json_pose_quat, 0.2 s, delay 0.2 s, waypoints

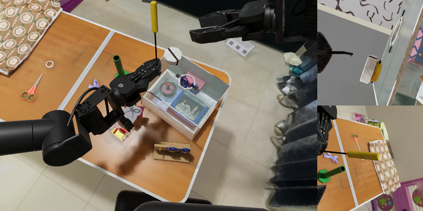R 536 4 399, 16 85 -50, 91 -32 -26, 62. L 492 104 279, 83 -54 -12, 47 81 -34, 4. Camera 145 46 813, 37 6 -93, 15 -99 0
{"right": {"position": [0.536, 0.004, 0.399], "rotation": [0.372, -0.743, -0.447, -0.330], "gripper": 0.062}, "left": {"position": [0.492, 0.104, 0.279], "rotation": [0.593, 0.084, 0.745, -0.294], "gripper": 0.004}}

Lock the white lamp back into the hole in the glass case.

{"right": {"position": [0.557, -0.007, 0.326], "rotation": [0.364, -0.687, -0.520, -0.352], "gripper": 0.079}, "left": {"position": [0.500, 0.135, 0.298], "rotation": [0.520, -0.122, 0.738, -0.412], "gripper": 0.000}}
